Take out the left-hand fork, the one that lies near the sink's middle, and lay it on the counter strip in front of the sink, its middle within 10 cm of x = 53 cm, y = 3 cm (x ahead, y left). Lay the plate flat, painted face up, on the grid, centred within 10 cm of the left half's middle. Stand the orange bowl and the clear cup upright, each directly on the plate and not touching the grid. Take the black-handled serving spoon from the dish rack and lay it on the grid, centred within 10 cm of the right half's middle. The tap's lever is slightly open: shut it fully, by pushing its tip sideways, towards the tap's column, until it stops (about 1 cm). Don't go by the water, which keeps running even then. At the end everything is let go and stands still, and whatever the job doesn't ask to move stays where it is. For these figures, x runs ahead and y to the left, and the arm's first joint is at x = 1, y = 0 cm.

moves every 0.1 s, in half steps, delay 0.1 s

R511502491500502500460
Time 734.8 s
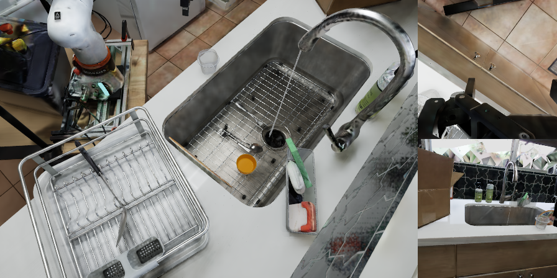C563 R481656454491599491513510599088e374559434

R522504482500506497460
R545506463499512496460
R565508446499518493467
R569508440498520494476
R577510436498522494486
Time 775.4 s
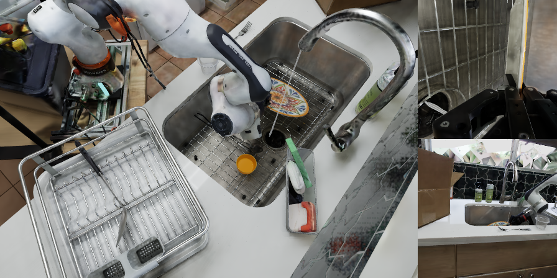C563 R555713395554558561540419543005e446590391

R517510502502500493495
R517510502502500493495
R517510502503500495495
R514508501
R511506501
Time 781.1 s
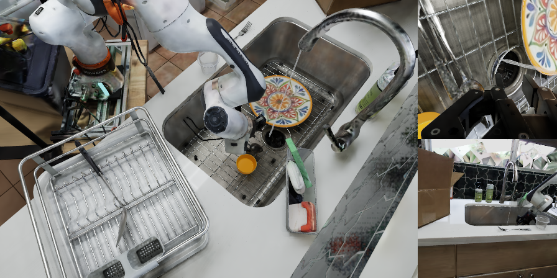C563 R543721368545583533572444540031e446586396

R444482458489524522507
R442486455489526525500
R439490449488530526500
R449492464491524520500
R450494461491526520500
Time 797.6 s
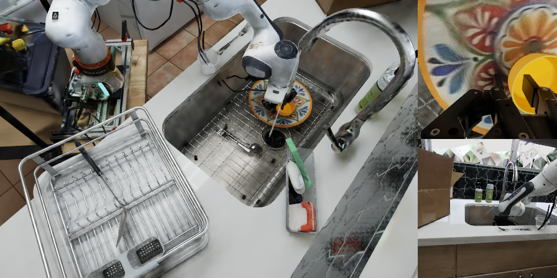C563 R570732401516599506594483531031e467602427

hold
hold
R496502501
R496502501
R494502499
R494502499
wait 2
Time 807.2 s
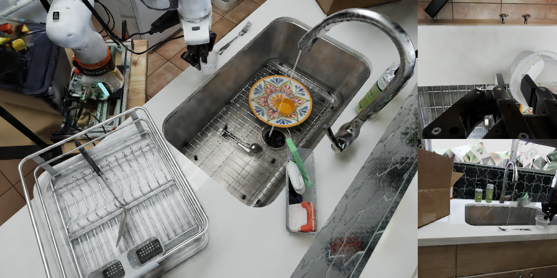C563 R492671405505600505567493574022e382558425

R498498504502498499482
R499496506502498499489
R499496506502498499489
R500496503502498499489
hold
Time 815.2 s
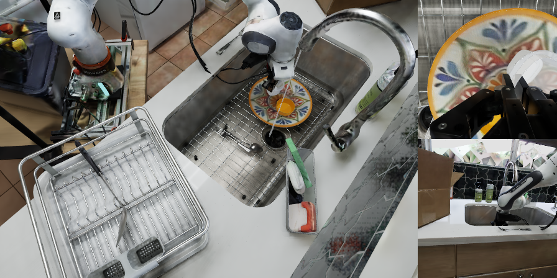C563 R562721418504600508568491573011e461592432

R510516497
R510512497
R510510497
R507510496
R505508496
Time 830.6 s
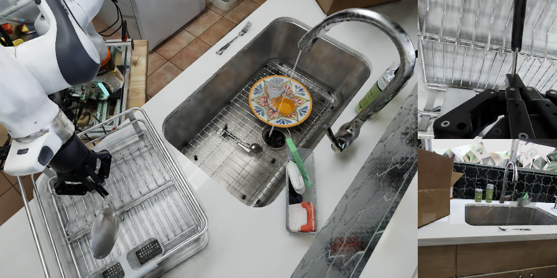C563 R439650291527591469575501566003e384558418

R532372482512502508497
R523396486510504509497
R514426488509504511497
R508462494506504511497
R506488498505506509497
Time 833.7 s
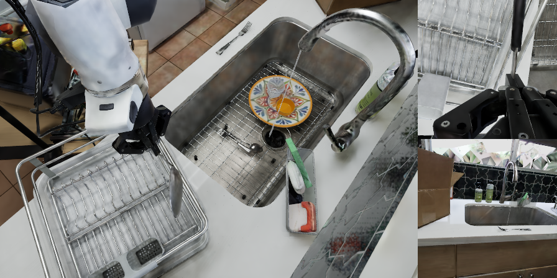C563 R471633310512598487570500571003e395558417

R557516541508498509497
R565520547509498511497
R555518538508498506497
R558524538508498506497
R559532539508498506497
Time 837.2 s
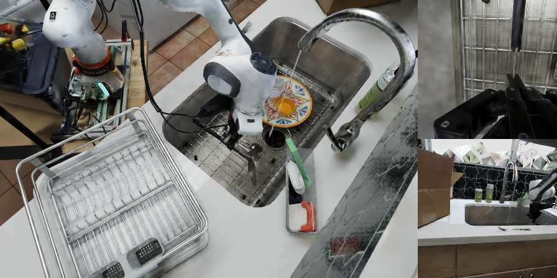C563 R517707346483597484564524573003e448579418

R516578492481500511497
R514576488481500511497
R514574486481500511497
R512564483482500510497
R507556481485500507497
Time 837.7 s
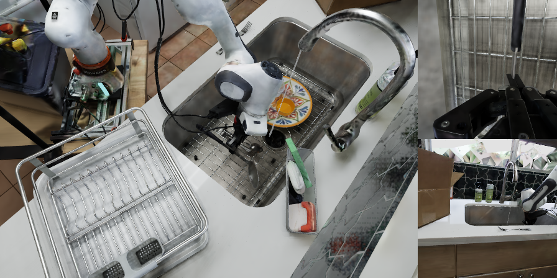C563 R519722348474593474561537570003e458589421

R506546479490500503497
R503536479491500502497
R502530480493500501497
R500524482
R500516484
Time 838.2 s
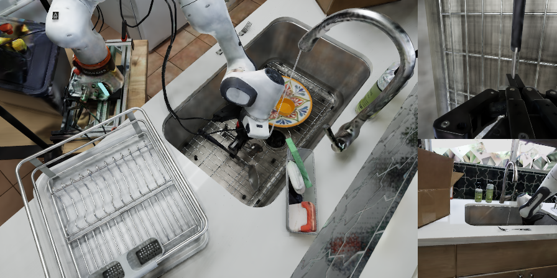C563 R520729348471591470560542568003e463596422

R500514484
R498516486
R498518486
R497520487
R497516487
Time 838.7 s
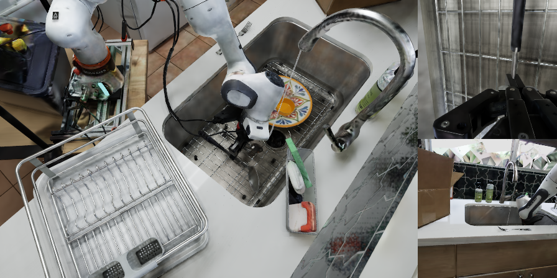C563 R520732347470590469560543568003e464598422

R498512488
R498506488
R499504490
R498504491
R497504490
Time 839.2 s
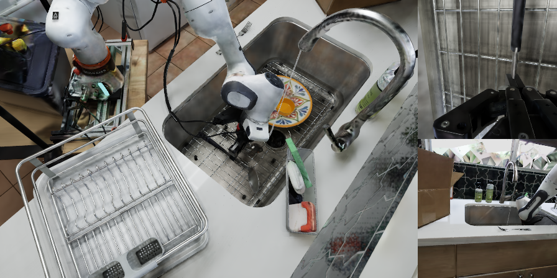C563 R521733347471590469560543568003e465599422

R495504491
R494502492
R495502497
R494500499
R497500503
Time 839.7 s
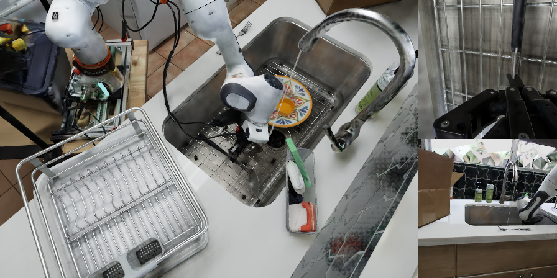C563 R521733345472590468560543567003e465600422

R497500505
R498498504
R498498504
R498498504
R498498504
R498498504
R501496504
R501496504500500500530
R501496504500500500530
R501496504500500500528
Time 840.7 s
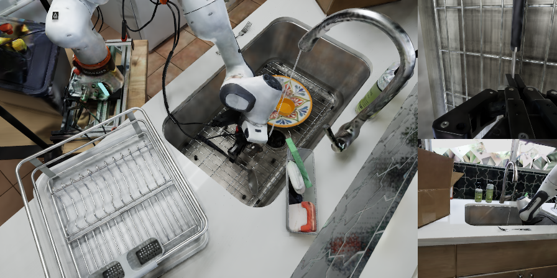C563 R520734345472590468560543567009e465600422

R500498503500500500519
R497500503501500502511
R496500501
R496502501
hold
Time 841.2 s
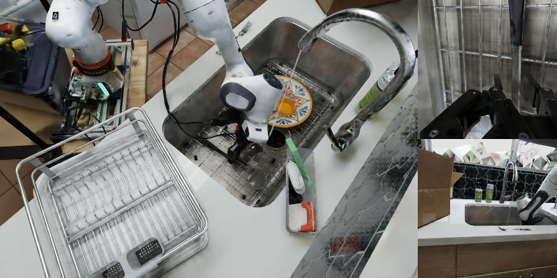C563 R520733346472591468560542567033e465599422

hold
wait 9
R505486503
R511472507
R516440513505500496500
R520410517508500491500
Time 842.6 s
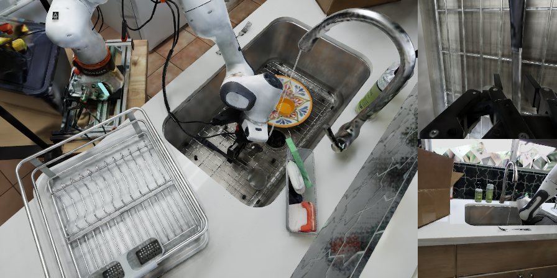C563 R521731347471591469560542568033e463596421

R513382510519500482500
R500366503528500474500
R488356495534498469500
R482352491536496465500
R492348494532490463519
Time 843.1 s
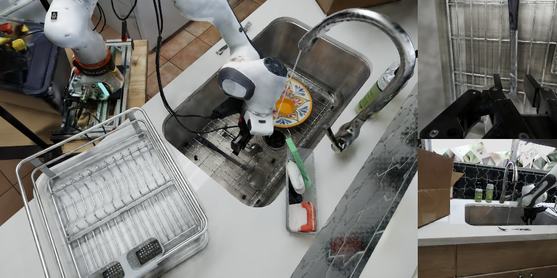C563 R524708345485597483565523573033e452583418

R504350499523486462519
R520352502513480466516
R529358504506476466507
R537362501500474469500
R539366496498474470500
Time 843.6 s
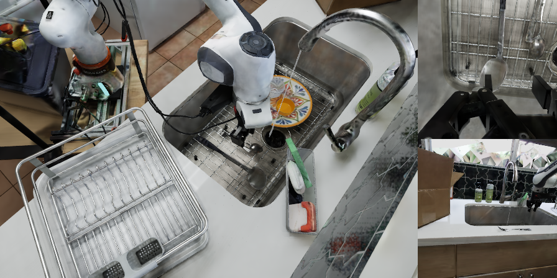C563 R527681342507599492559503581053e436570415

R545370489497474469500
R553370482497476466500
R572378471494478461500
R589384463492480460500
R599412459491486461500
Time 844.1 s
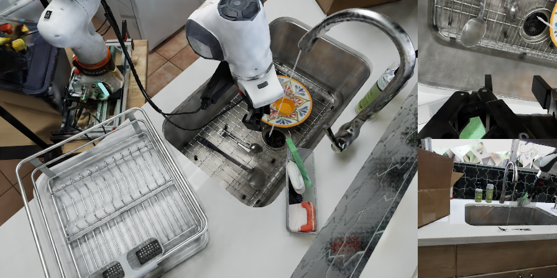C563 R538653341533594495542490590053e426565416

R602438457491490464500
R601460455490494466500
R579484458492498475500
R575496456493500480500
R571502457493502482500
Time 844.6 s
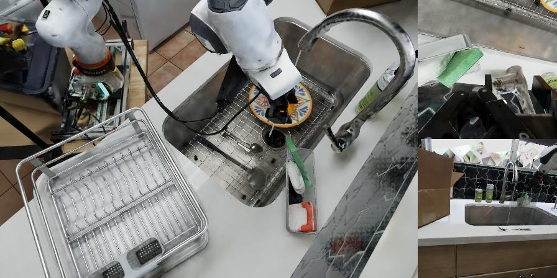C563 R551642338551586495534484593053e427566414

R569502458493502482500
R565504462493504482500
R557506463493504485500
R549506465494504489500
R538508468494504492500
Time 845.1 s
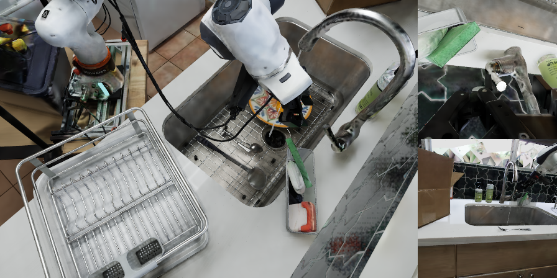C563 R560640336559581494533483593053e431568413

R535508471496504493500
R535508471496504493500
R535508471495504491500
R537510469495504491500
R533512470495504494500
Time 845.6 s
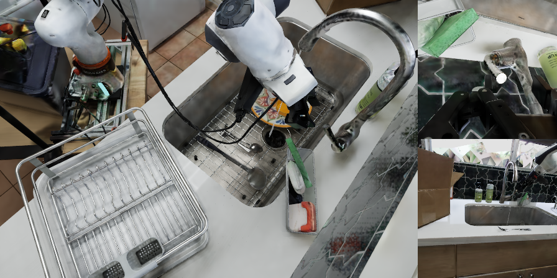C563 R563639335562578494532482593053e432569412

R527514473496504495500
R522512474495504497500
R521512475495502497500
R519512476
R518512477
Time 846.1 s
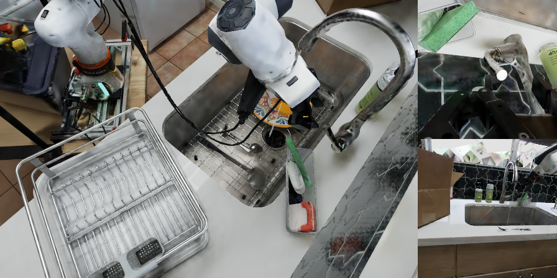C563 R565639334563577493532482593053e434570411

R515512480
R511510485
R506504492
hold
R500496503
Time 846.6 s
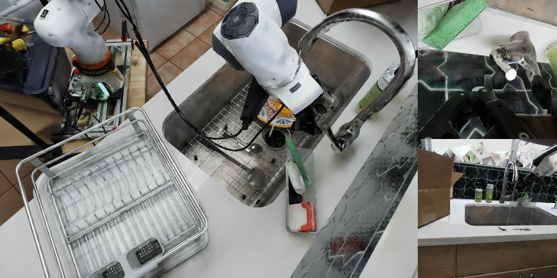C563 R567641331563577491533483593053e436572410

R498496504
R495498504
R495498504
R495500504
R495500504
R495500504
R495500504
R495500504
R504508502
R510518499
R522530498
R529542494
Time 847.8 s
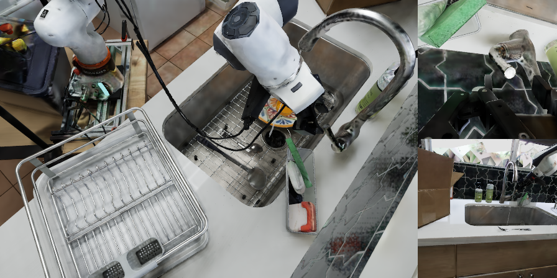C563 R568642332564577492533483593053e437573409

R535546489
R541544484
R543536485
R542530488
R535518495
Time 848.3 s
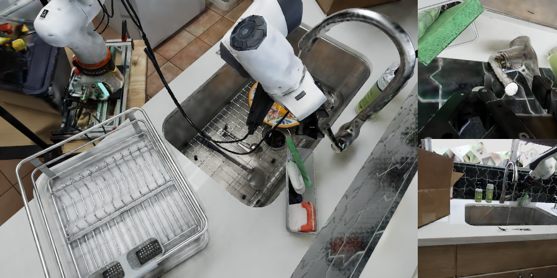C563 R571648332563577492533483593053e440575408

R530508501
R526500507
R522498511
R522498513
R520498515
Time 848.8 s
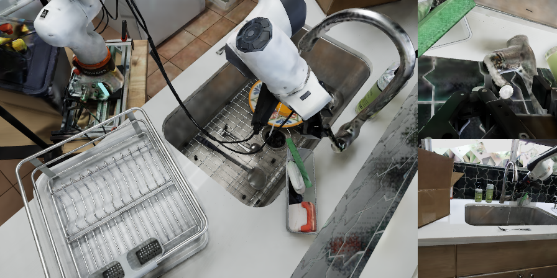C563 R574649334564577493531483593053e442577408

R516500510
R515498511
R513498513
R513498513501506502500
R512498514501506502500
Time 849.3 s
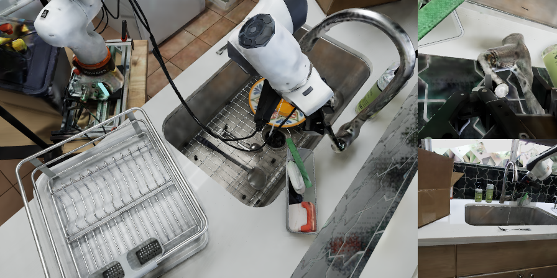C563 R576649336564576493531483594053e442577409

R512498514
R509500511
R508500509
R508500509
R508500509
R508500509
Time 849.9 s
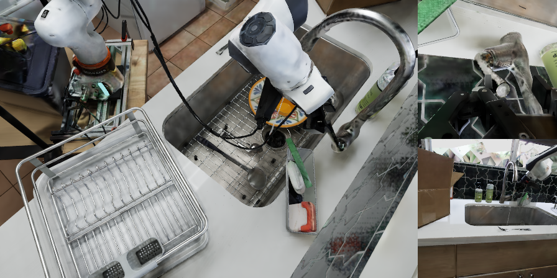C563 R576649337564576492532483593053e442577409

R508500509
R508500509
R506500511
R506500511
R506500511
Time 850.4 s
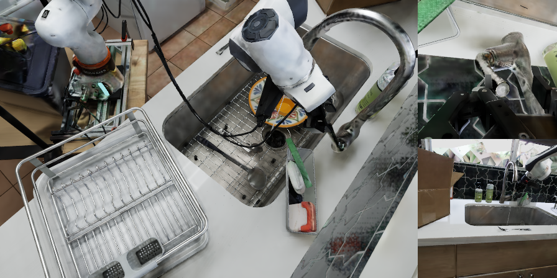C563 R576649337563577490534484593053e443577410

R506500511
R506500511
R506500511
R499498498502498499535
R491498486502498499535
R461470478502498499532
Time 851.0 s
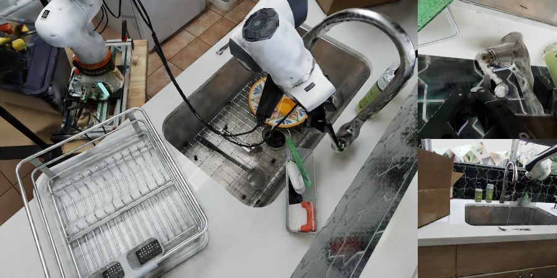C563 R577649338563577491533484593064e442576410

R428442461502500499523
R399416457502500499515
R374402461501498502506
R382420474
R396442485501494504500
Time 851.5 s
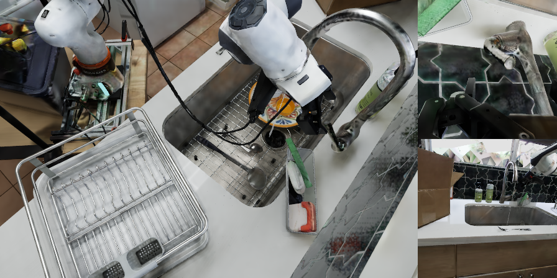C563 R569636332565575489535483592088e437572410

R424476493501494504500
R445500494499494506500
R460514492499494506500
R467516488499494506500
R469512487498494504500
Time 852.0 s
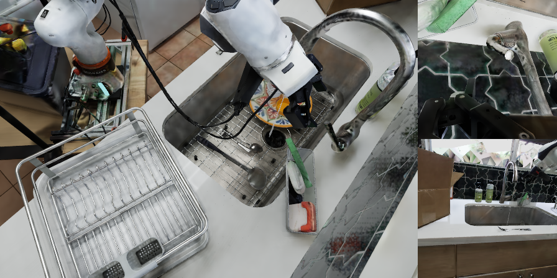C563 R562630333565576491535481592088e429567412

R470508486498496504500
R474506488
R481502493
R489498499
R497498503
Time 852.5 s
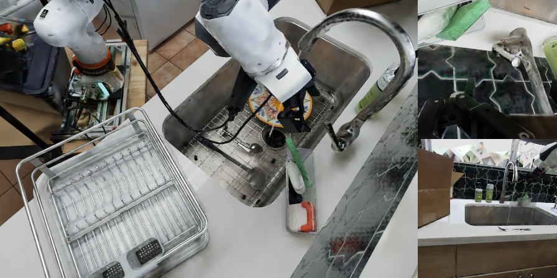C563 R558631330564577491534483593088e428567412

R501498504
hold
R504502502
hold
hold
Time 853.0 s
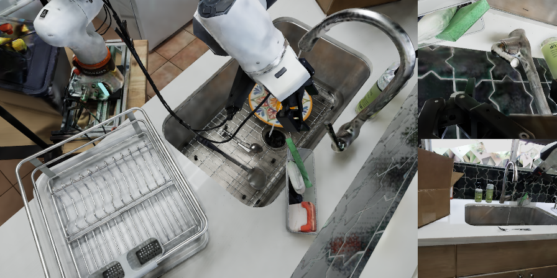C563 R558631331564577492533483593088e427566412

hold
hold
hold
hold
hold
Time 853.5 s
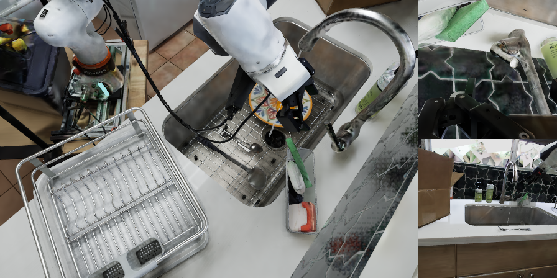C563 R558631331564577492533483593088e427566412

hold
hold
hold
hold
hold
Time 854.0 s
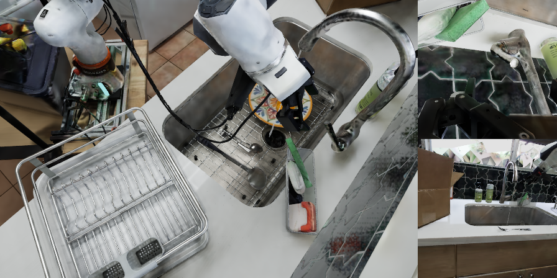C563 R558631331564577492533483593088e427566412

hold
hold
hold
hold
hold
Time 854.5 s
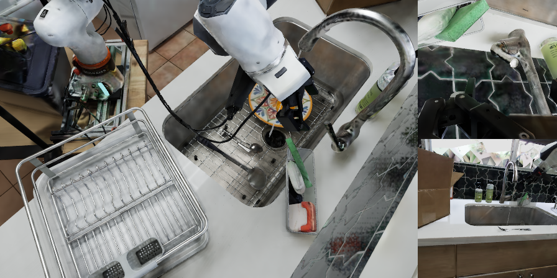C563 R558631331564577492533483593088e427566412

done
